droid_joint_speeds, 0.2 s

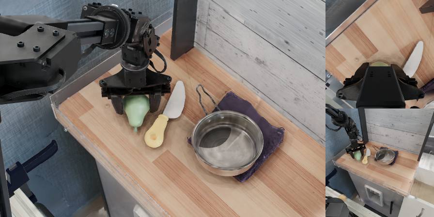R joints 29 19 22 4 49 -30, 272 155 22, -3 -1 -100, 82 -58 -2, 39. Camera 38 -185 609, 36 43 -83, 76 -64 0

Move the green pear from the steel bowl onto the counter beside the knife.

[0.11, -0.01, -0.21, -0.01, 0.26, 0.14, 0.38]
